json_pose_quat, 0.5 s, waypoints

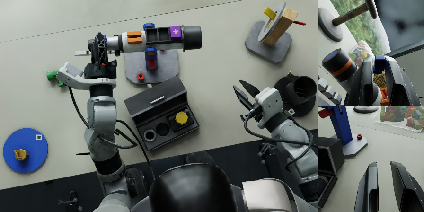R 249 -189 115, 88 40 -26, 41 -91 0, 14. L 397 110 210, 99 -12 0, -5 -42 90, 12. Camera 77 42 933, 20 -4 -98, -21 -98 0
{"right": {"position": [0.249, -0.189, 0.115], "rotation": [0.127, -0.777, -0.168, -0.594], "gripper": 0.014}, "left": {"position": [0.397, 0.110, 0.210], "rotation": [0.414, 0.618, 0.342, 0.574], "gripper": 0.012}}

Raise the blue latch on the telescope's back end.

{"right": {"rotation": [0.126, -0.777, -0.168, -0.593]}, "left": {"position": [0.397, 0.114, 0.210], "rotation": [0.485, 0.572, 0.412, 0.518], "gripper": 0.000}}
